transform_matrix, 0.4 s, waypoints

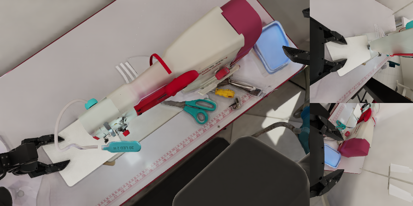R 266 -437 216, 76 31 -57, 39 -92 1, 108. L 384 239 17, -21 -64 -74, -95 33 -2, 61. Camera 174 58 1093, 15 -11 -98, -59 -81 0
right matrix: 0.527 0.388 0.757 0.266 0.227 -0.922 0.314 -0.437 0.819 0.006 -0.573 0.216; gripper: 0.108
left matrix: -0.254 -0.945 -0.205 0.384 -0.696 0.326 -0.640 0.239 0.672 -0.019 -0.740 0.017; gripper: 0.061

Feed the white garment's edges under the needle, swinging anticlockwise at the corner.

left matrix: -0.256 -0.947 -0.195 0.431 -0.743 0.321 -0.588 0.235 0.619 -0.006 -0.785 0.012; gripper: 0.060
